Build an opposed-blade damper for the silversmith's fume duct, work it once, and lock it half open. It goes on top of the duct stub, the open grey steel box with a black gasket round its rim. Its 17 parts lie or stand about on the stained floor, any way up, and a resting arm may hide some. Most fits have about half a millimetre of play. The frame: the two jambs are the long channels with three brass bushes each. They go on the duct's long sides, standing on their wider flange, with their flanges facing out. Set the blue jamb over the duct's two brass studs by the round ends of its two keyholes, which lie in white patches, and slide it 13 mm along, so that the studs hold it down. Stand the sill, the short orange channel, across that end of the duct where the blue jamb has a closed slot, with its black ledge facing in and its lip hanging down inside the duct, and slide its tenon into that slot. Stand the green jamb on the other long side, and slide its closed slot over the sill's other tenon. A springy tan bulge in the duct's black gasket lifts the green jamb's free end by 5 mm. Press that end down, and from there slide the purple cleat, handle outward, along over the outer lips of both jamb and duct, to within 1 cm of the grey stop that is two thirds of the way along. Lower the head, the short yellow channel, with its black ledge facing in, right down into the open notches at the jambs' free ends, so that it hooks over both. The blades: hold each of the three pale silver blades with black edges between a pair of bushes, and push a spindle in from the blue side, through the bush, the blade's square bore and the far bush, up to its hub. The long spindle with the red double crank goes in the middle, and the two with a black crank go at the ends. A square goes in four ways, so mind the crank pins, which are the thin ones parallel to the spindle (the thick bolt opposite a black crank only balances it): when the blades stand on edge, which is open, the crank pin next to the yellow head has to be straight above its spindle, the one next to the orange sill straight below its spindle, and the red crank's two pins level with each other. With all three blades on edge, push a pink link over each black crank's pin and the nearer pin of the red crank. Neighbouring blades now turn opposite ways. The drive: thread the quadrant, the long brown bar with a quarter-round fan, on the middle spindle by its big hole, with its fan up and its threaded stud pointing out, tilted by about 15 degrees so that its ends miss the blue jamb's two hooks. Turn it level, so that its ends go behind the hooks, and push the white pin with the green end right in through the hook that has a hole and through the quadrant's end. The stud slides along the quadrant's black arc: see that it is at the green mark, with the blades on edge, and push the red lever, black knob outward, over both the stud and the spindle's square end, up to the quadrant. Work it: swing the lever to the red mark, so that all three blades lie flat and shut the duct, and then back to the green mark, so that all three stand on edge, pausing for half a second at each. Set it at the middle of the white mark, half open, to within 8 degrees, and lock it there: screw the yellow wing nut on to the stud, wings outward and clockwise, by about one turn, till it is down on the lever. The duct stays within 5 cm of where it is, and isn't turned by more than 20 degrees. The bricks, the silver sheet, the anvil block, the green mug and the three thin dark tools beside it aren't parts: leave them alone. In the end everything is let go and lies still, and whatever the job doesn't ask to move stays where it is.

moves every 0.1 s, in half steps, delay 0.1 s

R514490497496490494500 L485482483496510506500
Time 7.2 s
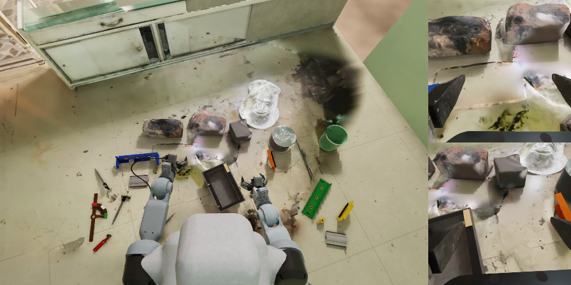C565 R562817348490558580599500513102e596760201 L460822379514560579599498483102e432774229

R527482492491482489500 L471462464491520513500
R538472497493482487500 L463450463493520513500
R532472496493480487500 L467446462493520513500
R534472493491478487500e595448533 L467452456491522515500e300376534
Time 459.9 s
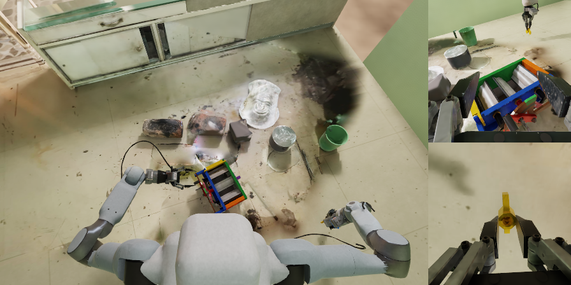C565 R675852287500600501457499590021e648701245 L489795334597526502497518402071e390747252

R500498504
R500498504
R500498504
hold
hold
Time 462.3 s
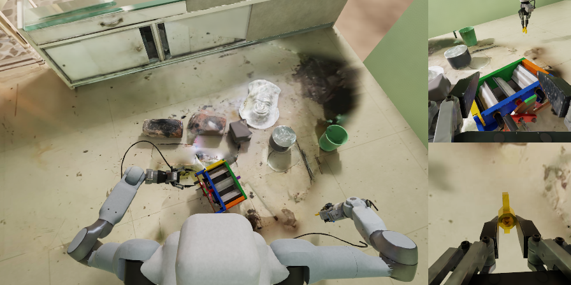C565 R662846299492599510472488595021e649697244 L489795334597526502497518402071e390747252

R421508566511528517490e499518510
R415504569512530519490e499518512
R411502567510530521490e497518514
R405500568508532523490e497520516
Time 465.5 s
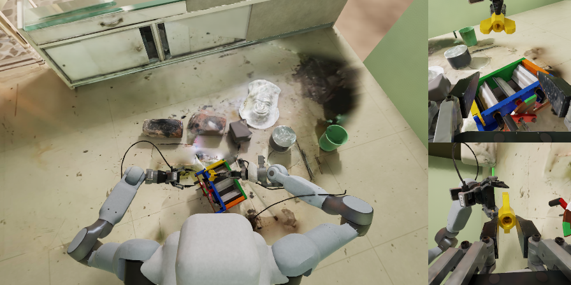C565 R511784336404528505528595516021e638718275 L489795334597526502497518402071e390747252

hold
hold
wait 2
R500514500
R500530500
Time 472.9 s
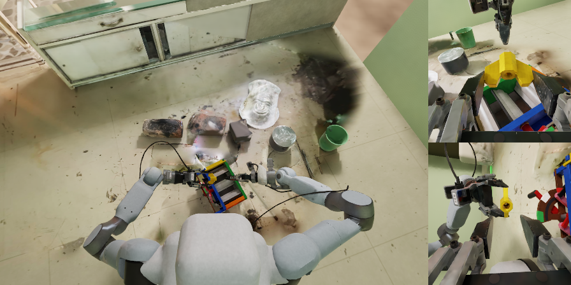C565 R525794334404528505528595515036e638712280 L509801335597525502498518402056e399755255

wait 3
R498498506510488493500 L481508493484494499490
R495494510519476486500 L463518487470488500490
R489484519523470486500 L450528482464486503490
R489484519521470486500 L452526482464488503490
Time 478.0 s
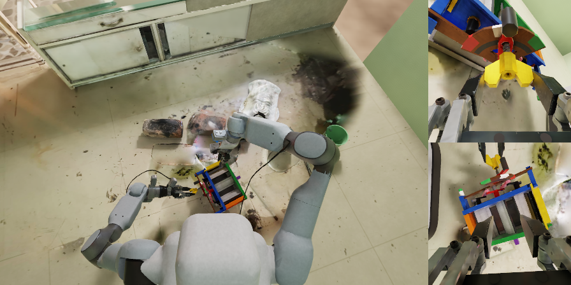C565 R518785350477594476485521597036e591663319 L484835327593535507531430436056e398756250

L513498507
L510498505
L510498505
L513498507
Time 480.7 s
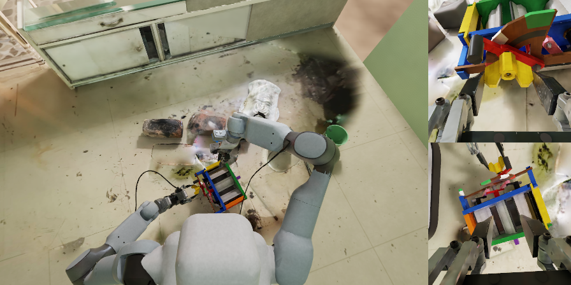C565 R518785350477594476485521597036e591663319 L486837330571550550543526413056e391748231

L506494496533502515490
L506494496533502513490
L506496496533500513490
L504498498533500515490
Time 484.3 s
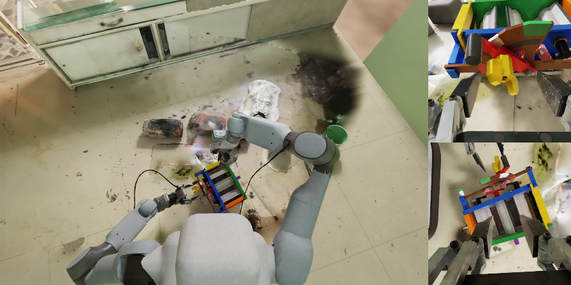C565 R518785351477594476485521597036e591663319 L487837328578550537543498410067e391749234

L494502504467498485500
L496504500467500483500
L494504502467500483500
L492506503465498485500
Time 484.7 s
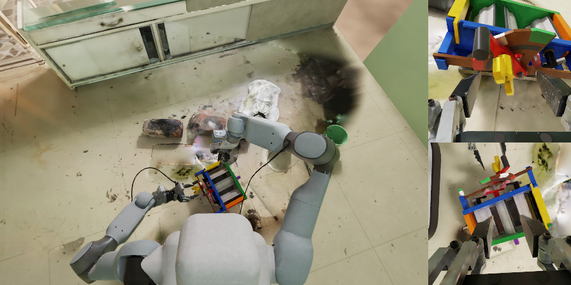C565 R518785351477594476485521597036e591663319 L487836328585547525542471414067e393751240

L494504502465498485500
L496504502465500485500
L494506502479500492500
L494506504494498498500
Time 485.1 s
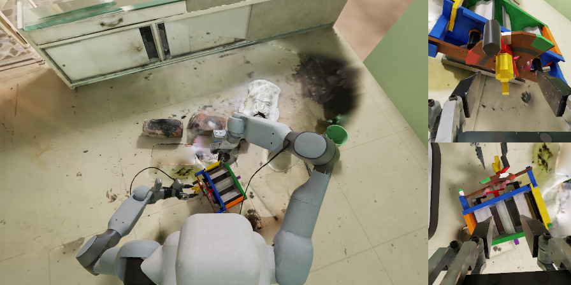C565 R518785351477594476485521597036e591663319 L487836329589543516538450422067e395754244

L498502496
hold
hold
hold
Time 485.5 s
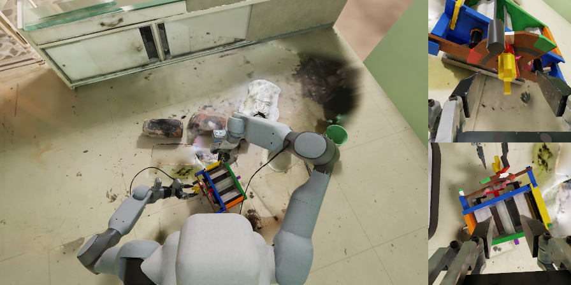C565 R518785351477594476485521597036e591663319 L487836328589543516538450423067e396754245

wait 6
L502502502498500496463
L502504502496500494463
L510504505496500496472
L515502507498500498491
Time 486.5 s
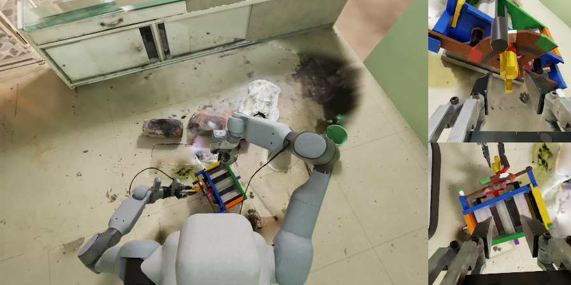C565 R518785351477594476485521597036e591663319 L487837329589542515538447424032e397755246

L512498505
L506500502
hold
hold
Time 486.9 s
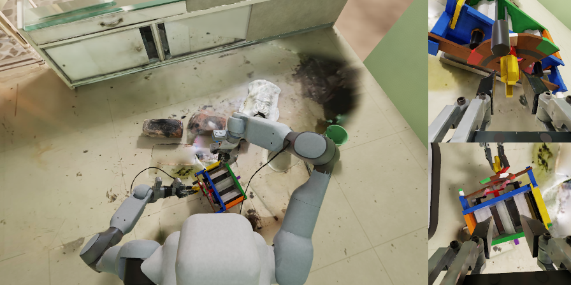C565 R518785351477594476485521597036e591663319 L488837330590541515537447424031e397755246

hold
L502500500500500500479
L502500500500500500479
L502500500500500500485
L502500500500500500489
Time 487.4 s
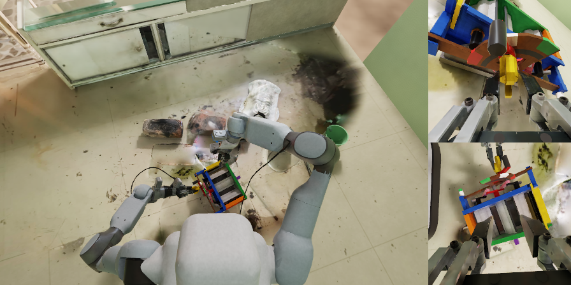C565 R518785351477594476485521597036e591663319 L488837330590541515537447424021e397755246

L500500500500500500489
L500498500500500500489
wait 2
L502498498515500507490
L504496498529500514490
L504494494533500515490
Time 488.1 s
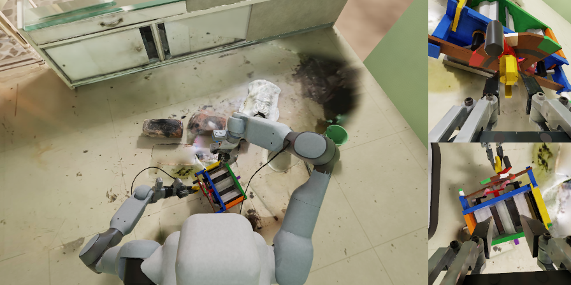C565 R518785351477594476485521597036e591663319 L488837330587545520541457419021e396754244

L504494494533502515490
L504494496533502515490
L506494496531502516490
L506494496531500516490
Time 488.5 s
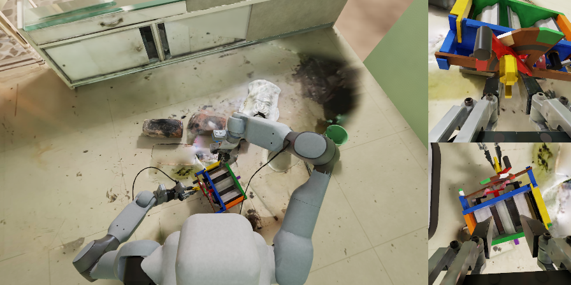C565 R518785351477594476485521597036e591663319 L488837330581549531544483412021e393751238

L504494496533500515490
L504494494533502513490
L506494494531502514490
L504496496531500516490
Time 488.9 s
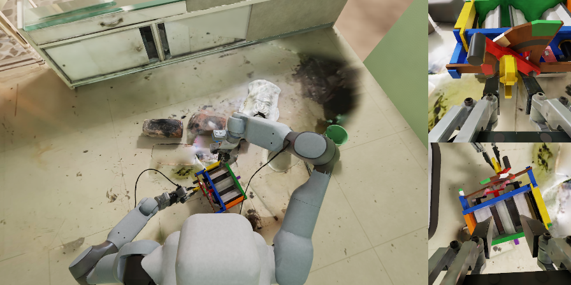C565 R518785351477594476485521597036e591663319 L488837330575549543545510411021e392750233

L504496496531500516490
L504496496531502516490
L506496496531502514490
L506496498531500514490
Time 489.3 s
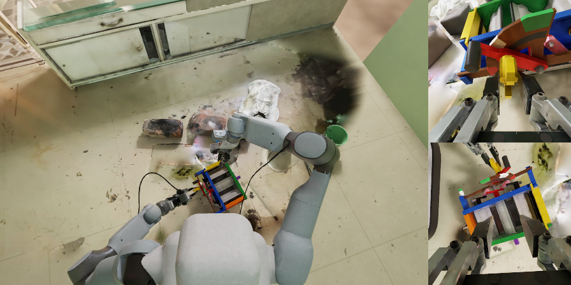C565 R518785351477594476485521597036e591663319 L488837330570547554541536416021e393749229

L504496498531500516490
L506496498531500516490
L506498498533500513490
L504500498531500514490
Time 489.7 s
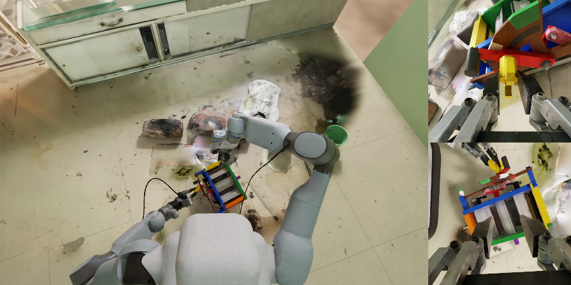C565 R518785351477594476485521597036e591663319 L488837331564541565536559428021e395751225

L502500496531500516490
L502500496531500516490
L502500498531500514490
L502502498531500516490
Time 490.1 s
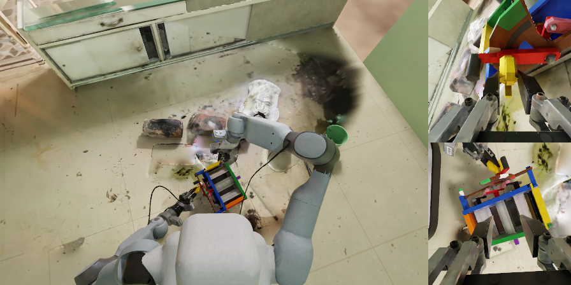C565 R518785351477594476485521597036e591663319 L489836331560531573527578444021e398753223

L502502498531498516490
L500504498517498509490
L500504498
hold
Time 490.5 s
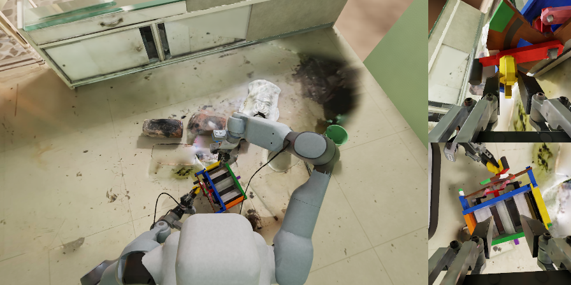C565 R518785351477594476485521597036e591663319 L489836331558525578522587456021e401756222

hold
L500502498500502500540
L500500500500500500540
L498502500500500500539
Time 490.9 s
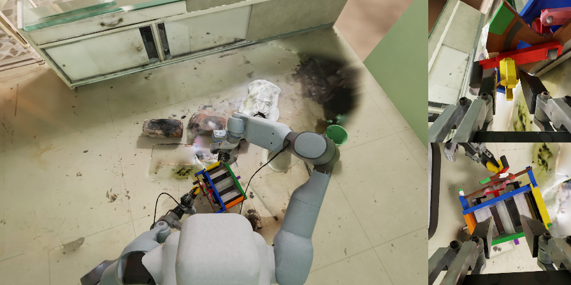C565 R518785351477594476485521597036e591663319 L489837331558525578522587456048e401756222

L498500500500500500520
L494502498498500500508
L488502497496500498500
L490502497
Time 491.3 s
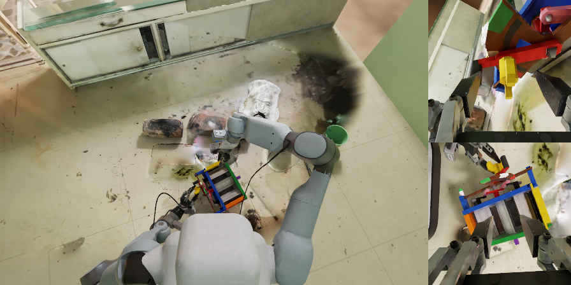C565 R518785351477594476485521597036e591663319 L488837330558526577523586455067e401755222

L490502495
L489502493496500498500
L490502495
L496500498485500491500
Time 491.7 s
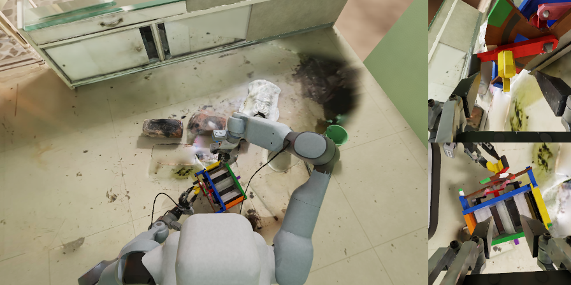C565 R518785351477594476485521597036e591663319 L486837329558527577523585453067e399754222

L500500500473500484500
L498496502469500484500
L502494502469502482500
L502492504469502482500
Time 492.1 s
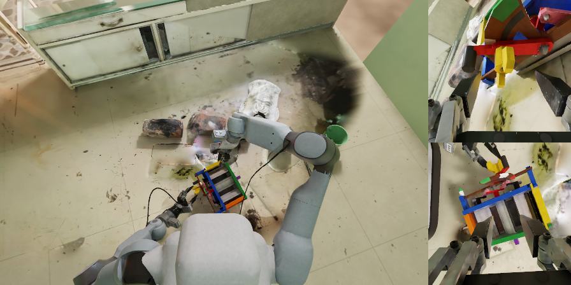C565 R518785351477594476485521597036e591663319 L486838328562537569532569435067e396751223

L500492506469500482500
L500492504469500482500
L502494502469500482500
L500494504469500484500
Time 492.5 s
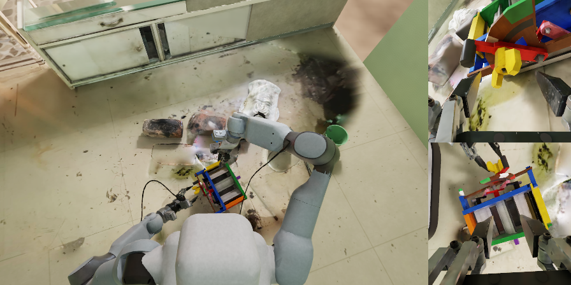C565 R518785351477594476485521597036e591663319 L486838328567544559540546421067e393749226

L500494506469502484500
L498494506469502482500
L494498506467500483500
L492502505467500485500
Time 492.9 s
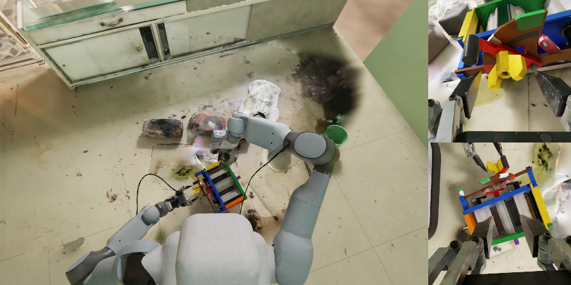C565 R518785351477594476485521597036e591663319 L487837328574548547544519412067e391748230

L494500506469500484500
L494500506469500484500
L494502506467500485500
L496500506467498485500
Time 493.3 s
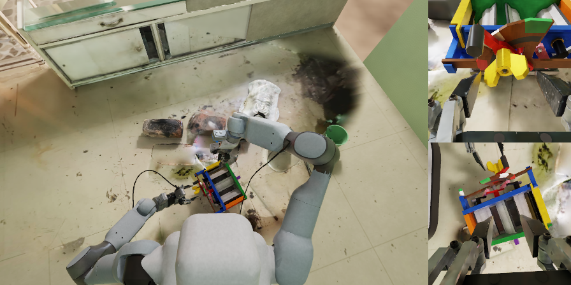C565 R518785351477594476485521597036e591663319 L487837327580549534544492410067e391749235

L498500506469498484500
L498500504467500483500
L496502506467500483500
L497502508467498485500
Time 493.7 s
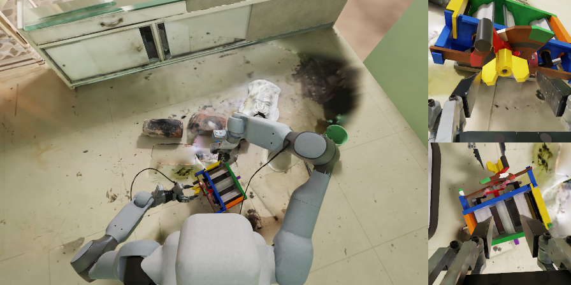C565 R518785351477594476485521597036e591663319 L487836328586546523541465416067e393751241

L498504504467498485500
L498502504481500489500
L496504504
hold
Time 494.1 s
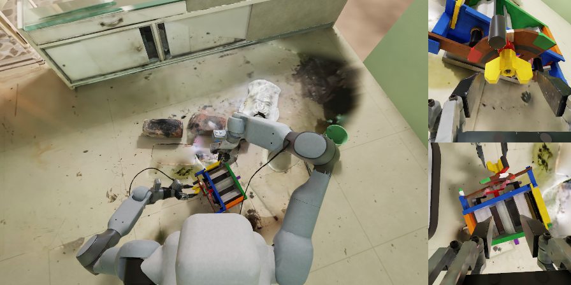C565 R518785351477594476485521597036e591663319 L486837328589543517538451422067e395754245

hold
hold
hold
hold
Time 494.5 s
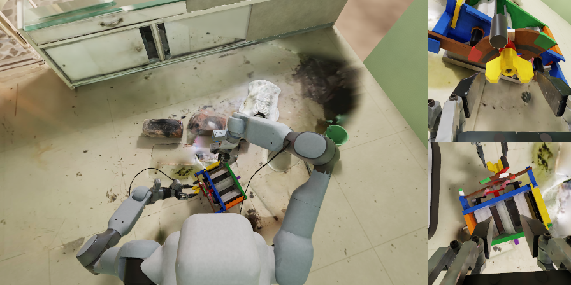C565 R518785351477594476485521597036e591663319 L486837328589542517538450422067e395754245

hold
L504498502500500500477
L508498503498500500477
L506498502498500500483
L504500502500500500488
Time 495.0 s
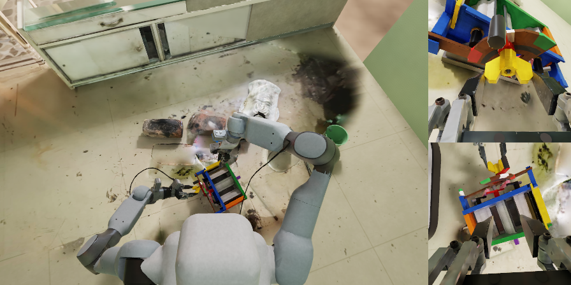C565 R518785351477594476485521597036e591663319 L487837328589542516538450422056e396754245

L504500500500500500488
L504500500500500500488
L504498500515500507490
L506496500529500514490
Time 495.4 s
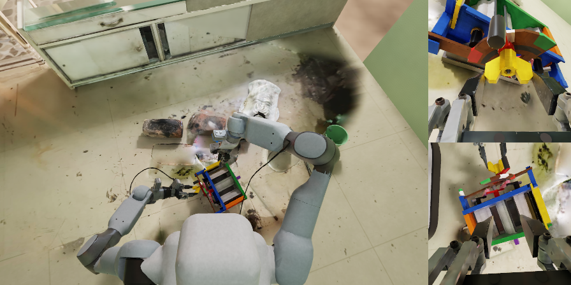C565 R518785351477594476485521597036e591663319 L486837329588544518540454421056e395753244

L508492495535500517490
L508492495535500517490
L508492495533502515490
L508492495533502515490
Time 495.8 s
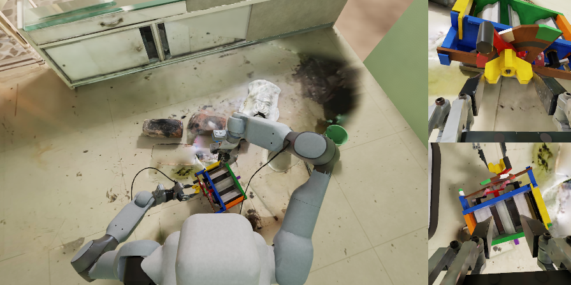C565 R518785351477594476485521597036e591663319 L487837329581549531545481413056e392750238

L508492495535502515490
L508492495535502515490
L508494495535502515490
L508494495535502517490
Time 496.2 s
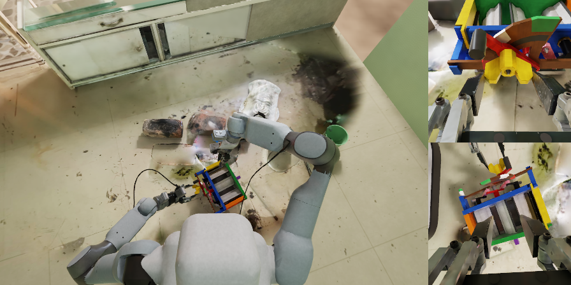C565 R518785351477594476485521597036e591663319 L487837330575550543545510411056e391748233

L508494493533500515490
L508494493533500515490
L508494493535502515490
L508494495535502515490
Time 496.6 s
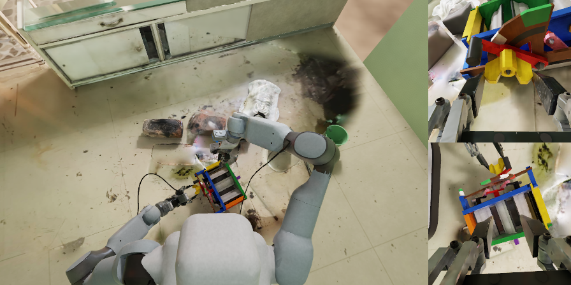C565 R518785351477594476485521597036e591663319 L487837330569547556541538417056e392748229

L508496495533500515490
L508496495533500515490
L506498496533500515490
L506498496533500515490
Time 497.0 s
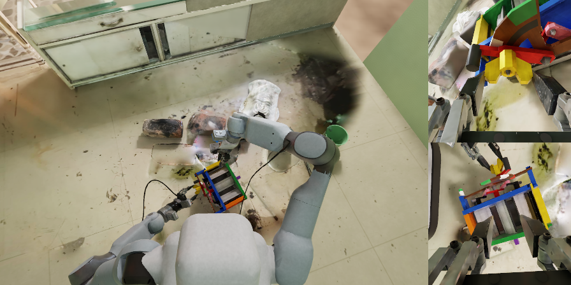C565 R518785351477594476485521597036e591663319 L487837330563540567535562430056e394750225

L506500498533500517490
L506500498533500517490
L504500498533500515490
L504500496533502515490
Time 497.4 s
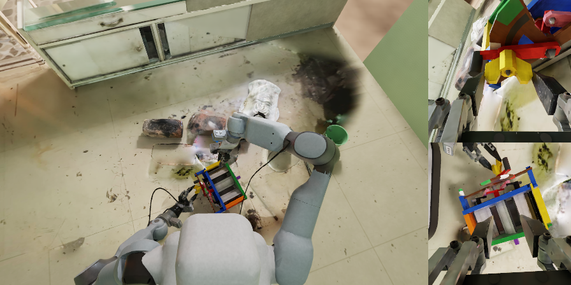C565 R518785351477594476485521597036e591663319 L487836330559530575525582448056e398753222

L504502496521502508490
L504502498
L504502498
L504500498
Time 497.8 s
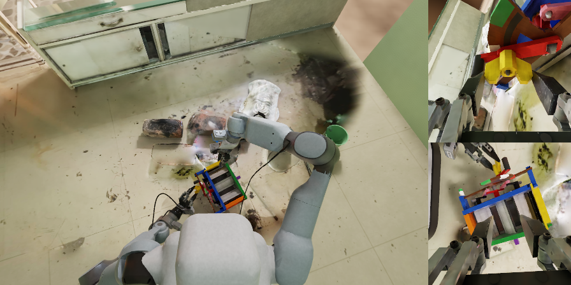C565 R518785351477594476485521597036e591663319 L487836330558525578522587456056e400755222

L504500498
L504500498
L504500498
L504500498
L502500498500500500514
L500500500500500500513
L500500500500500500510
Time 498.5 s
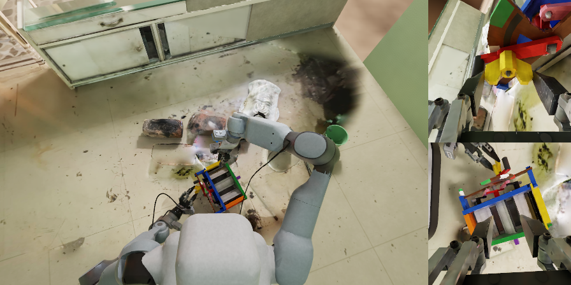C565 R518785351477594476485521597036e591663319 L487836330558525578522587456065e400755222

hold
L492504501496500500500
L488506499492500499500
L488502501481500491500
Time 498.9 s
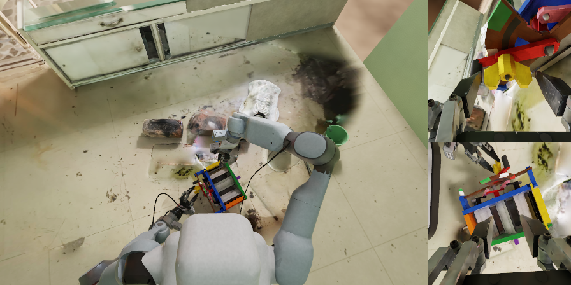C565 R518785351477594476485521597036e591663319 L487837330558527577523585453067e399754222

L494500500471500484500
L496494502469500482500
L496494502469500484500
L496494504469500484500
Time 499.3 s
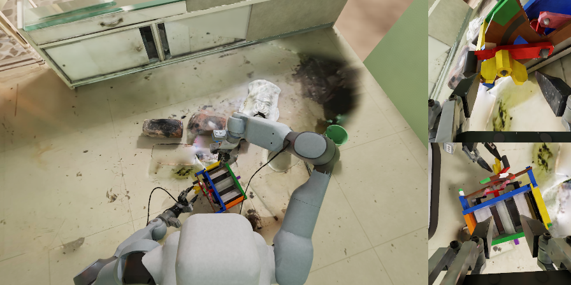C565 R518785351477594476485521597036e591663319 L487838329562537569532569435067e396751223

L496494506469500482500
L496494506469500484500
L494496506469500484500
L496494506469500484500
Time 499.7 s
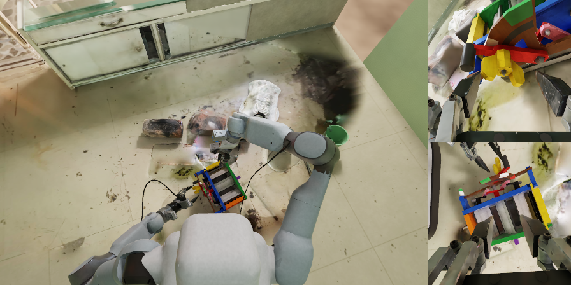C565 R518785351477594476485521597036e591663319 L487838328567544559540546420067e393749226

L494496506469500484500
L494496506467500485500
L490500507467500485500
L490500507469500484500
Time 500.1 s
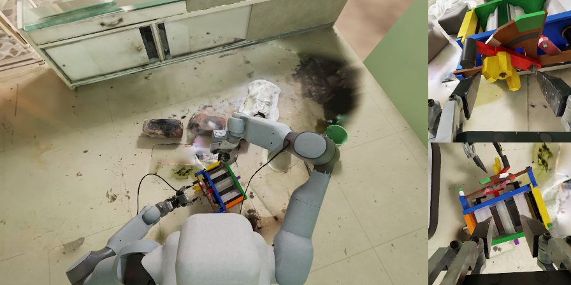C565 R518785351477594476485521597036e591663319 L488837328574548547543519412067e391748231

L488502505469500486500
L488502505467500487500
L489502509467498485500
L491502509467498485500
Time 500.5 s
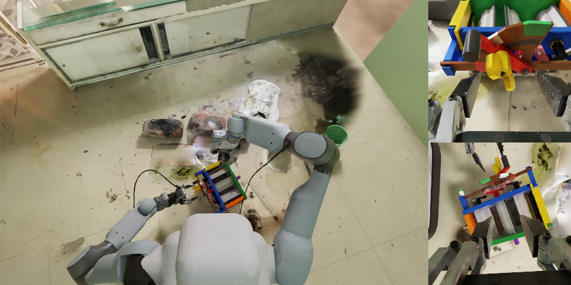C565 R518785351477594476485521597036e591663319 L487837328580549535544492410067e391749235

L492502507467498485500
L492502507467500485500
L492504507467500485500
L492504507467498485500
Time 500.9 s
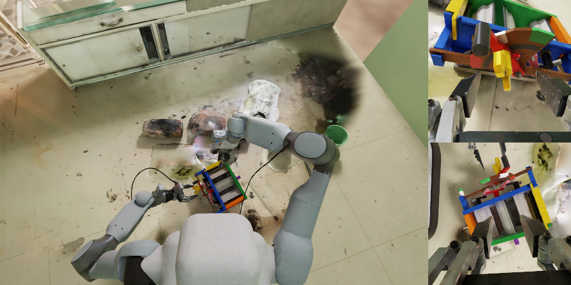C565 R518785351477594476485521597036e591663319 L487836328586546522541465415067e393752241

L494504504467498485500
L494504504479498492500
L492504507494498498500
L496502502
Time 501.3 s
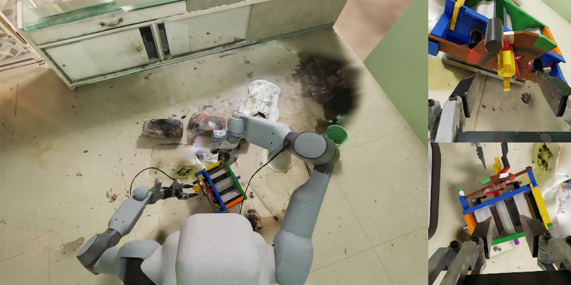C565 R518785351477594476485521597036e591663319 L487837328589543517538451422067e395754245

hold
hold
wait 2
L500500502498500498462
L502502502494500498462
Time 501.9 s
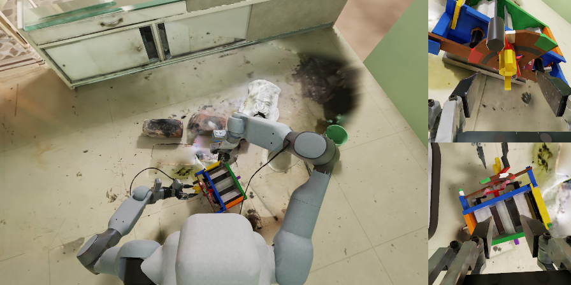C565 R518785351477594476485521597036e591663319 L487837329589542516538450422058e396754245

L506502504496500498472
L510500505498500498491
L512500505
L513500507
